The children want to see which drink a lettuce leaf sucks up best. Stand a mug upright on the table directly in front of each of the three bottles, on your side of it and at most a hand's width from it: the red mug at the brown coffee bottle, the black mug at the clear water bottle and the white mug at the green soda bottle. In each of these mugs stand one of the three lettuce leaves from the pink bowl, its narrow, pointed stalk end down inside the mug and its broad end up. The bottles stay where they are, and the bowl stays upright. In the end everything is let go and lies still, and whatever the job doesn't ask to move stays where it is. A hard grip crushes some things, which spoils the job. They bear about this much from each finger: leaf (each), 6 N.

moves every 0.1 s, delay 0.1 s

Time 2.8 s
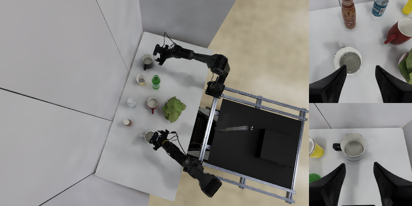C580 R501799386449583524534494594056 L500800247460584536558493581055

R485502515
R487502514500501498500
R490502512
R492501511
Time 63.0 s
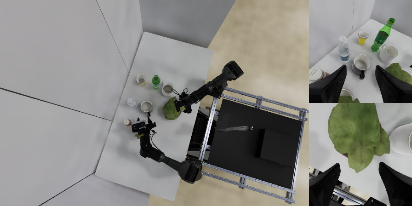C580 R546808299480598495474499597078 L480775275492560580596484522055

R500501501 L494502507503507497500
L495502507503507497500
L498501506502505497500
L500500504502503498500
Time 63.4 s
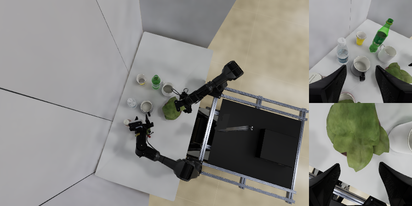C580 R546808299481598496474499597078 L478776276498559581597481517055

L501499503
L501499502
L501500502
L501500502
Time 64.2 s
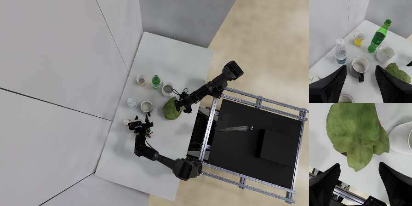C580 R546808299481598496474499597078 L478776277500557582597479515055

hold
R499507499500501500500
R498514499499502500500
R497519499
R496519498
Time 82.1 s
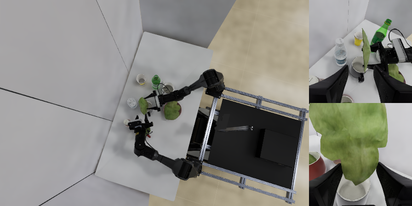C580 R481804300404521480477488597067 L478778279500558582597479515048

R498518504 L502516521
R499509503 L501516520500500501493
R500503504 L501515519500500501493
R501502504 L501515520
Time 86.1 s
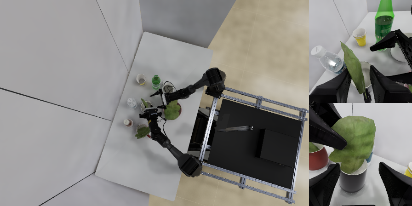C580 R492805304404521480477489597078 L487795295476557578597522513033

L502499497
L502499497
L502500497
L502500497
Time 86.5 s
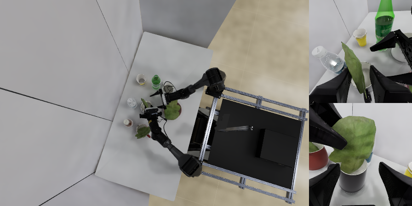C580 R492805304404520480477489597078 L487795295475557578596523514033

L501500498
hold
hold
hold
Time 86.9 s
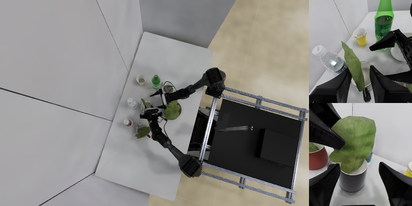C580 R492805304404521480477489597078 L488795295475558578596523514033

hold
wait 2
R504498500501500496500 L501497497501501500512
R509496500503499492500 L502495494501501500512
R513496500506497488500 L505486484500501500516
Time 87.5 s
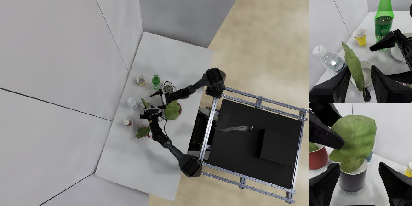C580 R493805304405523480477488597078 L488794294475557578596523514044

R515497499508495485500 L508477475500500499511
R513500499507495486500 L508477475500501499506
R511500498508494487500 L509477474
R510499499510493487500 L510477472
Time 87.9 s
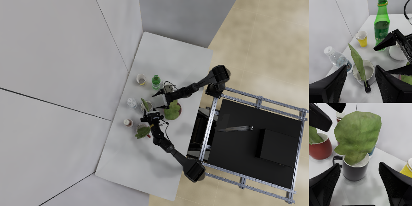C580 R498805304411539478470485594078 L489785287474556579596524514054

R509498500510494489500 L510480474
R510498501511493488500 L514481478499496496500
R512498503512492487500 L518484480498492494500
R514496503513490485500 L523489486499486491500
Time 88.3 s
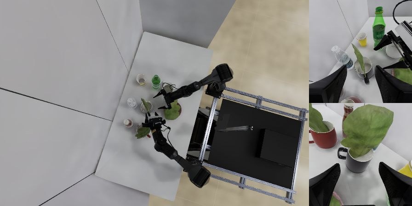C580 R501806302419553475459478588078 L493777279472557578596522518054

R516495504514490484500 L526493493501482490500
R518495504514489484500 L526498497503479489500
R519495506514489484500 L523500499505478489500
R520495507514488484500 L521502498506478489500
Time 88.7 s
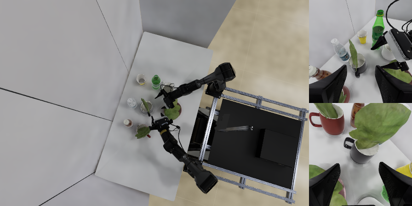C580 R506805302433570475444474578078 L503775277464559572592511537054

R521494507513487484500 L520502498507478489500
R523495508512487484500 L512501499505485493500
R525496509511486484500 L504499499504492497500
R527497509511486484500 L499499501502498500500
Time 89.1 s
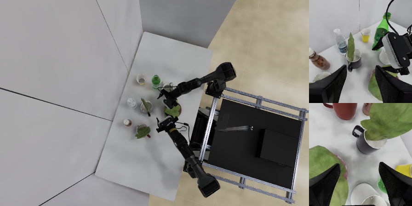C580 R512804304450583477428474564078 L508776276456560567584500554054

R527498509511486484500
R528500509511486484500
R528502510511486484500
R527506510511486485500
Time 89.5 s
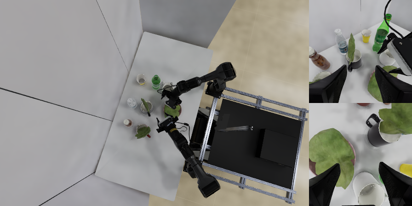C580 R521803305468592479415481549078 L508776277456559568584500555054

R524508509511487486500
R520507508509489488500
R516507507508492490500
R513507505506493492500
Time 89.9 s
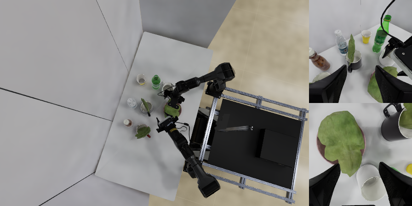C580 R527806307482597485408488537078 L508775277456558568584500555054

R511507504506494493500
R510506504505495494500
R510506504505495494500
R510506504505495494500
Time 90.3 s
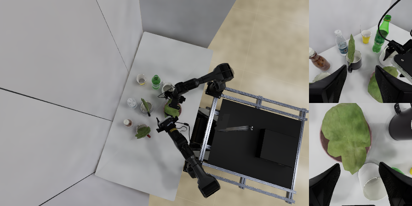C580 R529808307487598488405491531078 L508775277456558568584500554054

R508504504504496495500
R506502504503498496500
R504500503502499497500
R504499503502499498500
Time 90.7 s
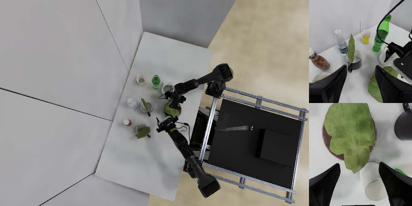C580 R530809308490599490404493528078 L508776277456559568584500554054

R504499503
R504499503
R503499503
R501499501
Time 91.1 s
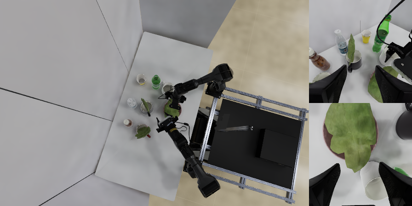C580 R531809308491599491404494527078 L508776277456559568584500554054

hold
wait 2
R500507500500501498500
R500514500501501495500
R500520500501501494500
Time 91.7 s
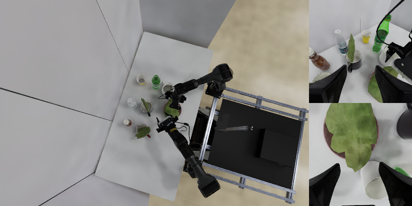C580 R531811308493599492404496527078 L508776277456559568584500554054

R501520500501501495500
R501518500501501496500
R501515500501501497500
R501515500
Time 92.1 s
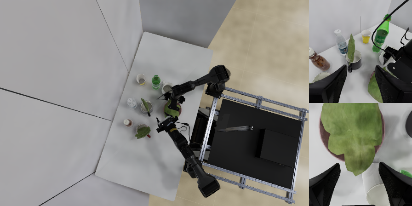C580 R531816308499600494404501527078 L508776277456559568584500554054

R501514500
R501513500
R501513500
R500513500500501499500
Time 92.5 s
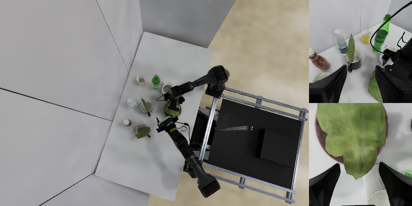C580 R531819308500600494404502527078 L508776277456559568584500554054

R500510500
R501507500
R501505500
R501504500
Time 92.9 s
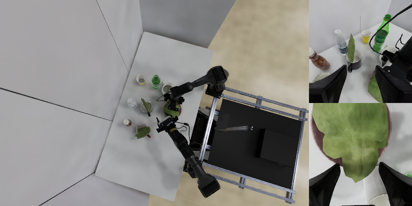C580 R531820308501600494404502527078 L508776277456559568584500554054

R501504500
R501504500
R501503500
R500502500
hold
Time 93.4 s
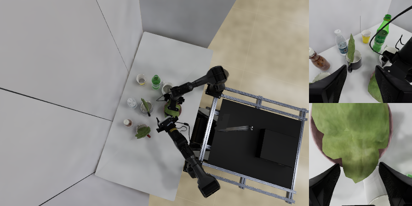C580 R531821308501600494404502527078 L508776277456559568584500554054

hold
hold
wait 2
R500501500500500500495
R500501500500500500495
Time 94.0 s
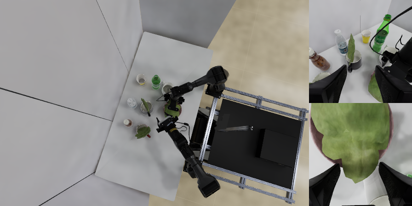C580 R531821308501600494404502527076 L508776277456559568584500554054

hold
hold
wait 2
R500500500500500500493
R500500500500500500493
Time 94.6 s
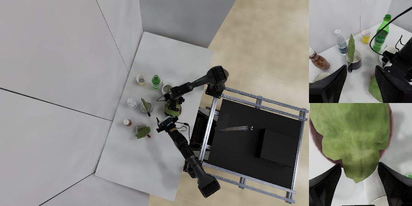C580 R531821308501600494404502527070 L508776277456559568584500554054

hold
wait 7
R500493500
R500487500499500501500
R500474501499501503500
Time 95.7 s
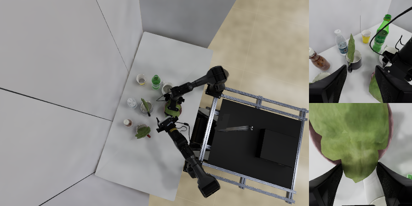C580 R531821308501600494404502527068 L508776277456559568584500554054

R499462501498501505500
R500457503495505510500
R501460506492509513500
R502470509489513515500
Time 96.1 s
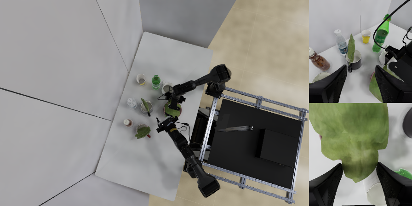C580 R531811309492599491405495531068 L508776277456559568584500554054

R501479510488515516500
R500483510487516516500
R500482511487516517500
R500481512487516517500
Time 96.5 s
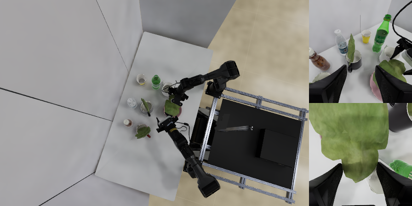C580 R532806312474595481413485547068 L508776277456559568584500554054

R500480512487516517500
R499481512487516517500
R498481512488516517500
R497482513488516518500
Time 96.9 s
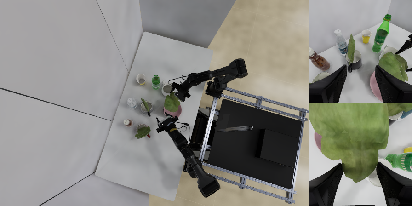C580 R533802316454585476426479564068 L508776277456559568584500554054

R496482513488517518500
R496483514489517518500
R496484514490517517500
R495486515491518517500 L503499509499504499500
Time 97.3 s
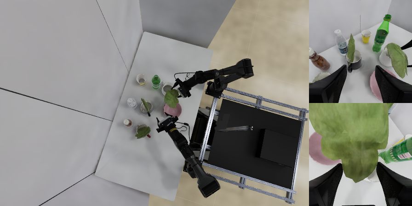C580 R532799320436573476443475578068 L508776277456559568584500554054

R495487516490518517500 L505498519499508498500
R495488516490519518500 L507496532498515496500
R495488516491518518500 L508494539498520495500
R496489511494513513500 L507495528499515496500
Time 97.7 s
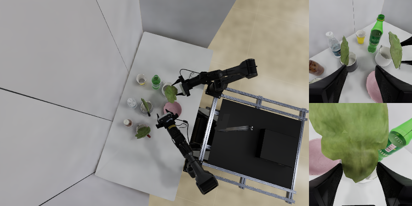C580 R531798325421559485465476590068 L509775286467561572590498543054

R496490511493512513500 L508496528499517495500
R496491512492514514500 L507496530500518494500
R496492515491516517500 L508496535500523494500
R495492517491517517500 L509497535501524493500
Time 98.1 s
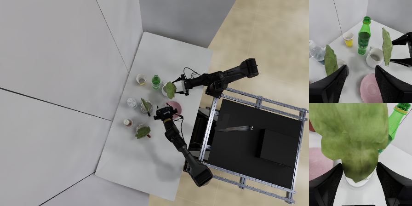C580 R531798329412547494482479596068 L510775296485563577596492525054

R496492512494512513500 L508498523501517495500
R496494511495511511500 L508498520502516495500
R497496510494511510500 L507497518502515496500
R498498510494511510500 L507497519502515496500
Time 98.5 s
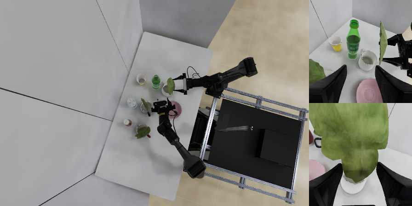C580 R530797333407535504498484599068 L511776305502562579599486508054

R499497508496508508500 L506497512501512497500
R499496505498505505500 L506497510501510497500
R499495502499502503500 L506496508502509497500
R499496500 L506496508502509497500
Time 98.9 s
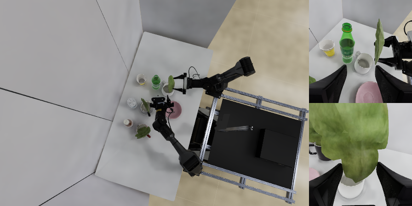C580 R529797335405530510506488599068 L511776309512561579599483497054

R499497499 L506497508502509497500
R499497499 L506497508501509497500
R499498500 L506497507501509497500
R499498500 L506496505501508498500
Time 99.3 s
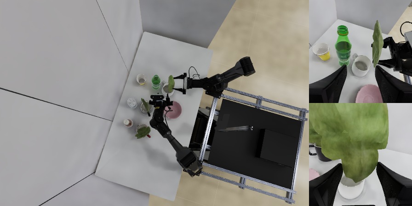C580 R529797335405530510506488599068 L512777312520559578598481490054

R499498500 L506496502501505499500
L505495500501503499500
L505495499
L504495499
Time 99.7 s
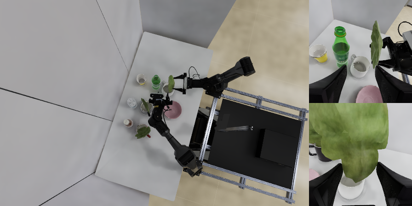C580 R529797335405530510507488599068 L512777313523558578597480487054

L504496499
L504496499
L504496499
L503497499
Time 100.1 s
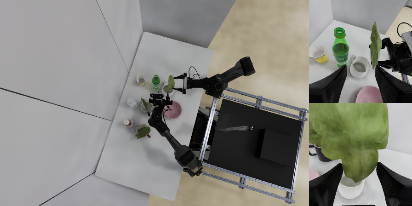C580 R529797335405530510507488599068 L512776313523558578597480486054

L501498499
hold
hold
hold
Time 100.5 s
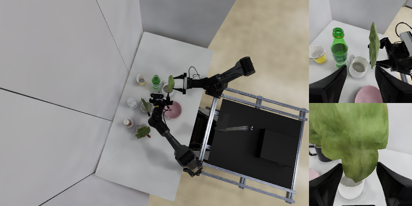C580 R529797335405529510506488599068 L513776313524558578597479485054

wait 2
R496501500
R491503501
R485507501 L502503505500500500493
R481510503 L503507509500500500493
R484515504 L507514518
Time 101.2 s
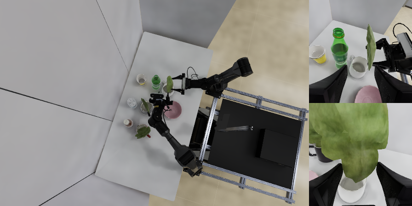C580 R525799335405530509505487599068 L513776313524558578597479485048

R488518504 L509521525
R494519503 L509523529500500500493
R498518503 L507521527501499501493
R501517503 L505516523
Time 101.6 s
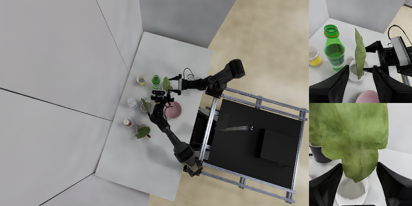C580 R521804335405529509505488599068 L516783320526558577596479484042

R503514504 L503510516
R504509504 L503507514501499501491
R504506504 L503507513500499500491
R505505504 L503507513500499500495
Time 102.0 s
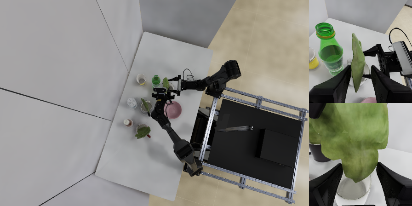C580 R521806334404528509506488599068 L517785324525558578597480484034

R505505504 L503508512
R505505504 L502508511
R503504504 L502508511
R502502503 L502508511
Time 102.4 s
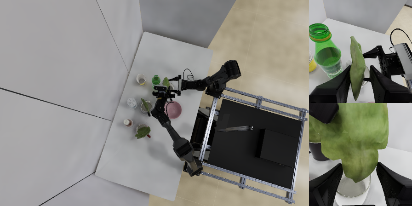C580 R522807335405529509506488599068 L518787327526558577596479483033

L501507509
L500505506
L500504504
L500504504
